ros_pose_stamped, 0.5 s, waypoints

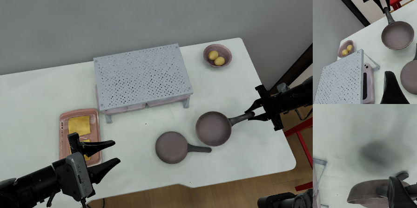R 300 -335 129, 11 45 -88, -97 -16 -20, 19. L 210 105 311, 31 -89 -34, -80 -5 -60, 39. Camera 63 28 859, 41 -8 -91, -19 -98 0
right_pose: {position: {x: 0.2996, y: -0.3345, z: 0.1291}, orientation: {x: -0.755, y: 0.610, z: 0.103, w: 0.218}}
right_gripper: {position: 0.0189}
left_pose: {position: {x: 0.2095, y: 0.1046, z: 0.3109}, orientation: {x: 0.468, y: -0.672, z: 0.553, w: 0.156}}
left_gripper: {position: 0.0388}

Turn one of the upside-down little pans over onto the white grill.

right_pose: {position: {x: 0.3195, y: -0.3871, z: 0.0554}, orientation: {x: -0.529, y: 0.754, z: 0.214, w: 0.325}}
right_gripper: {position: 0.0000}
left_pose: {position: {x: 0.2095, y: 0.1046, z: 0.3108}, orientation: {x: 0.468, y: -0.672, z: 0.552, w: 0.156}}
left_gripper: {position: 0.0400}
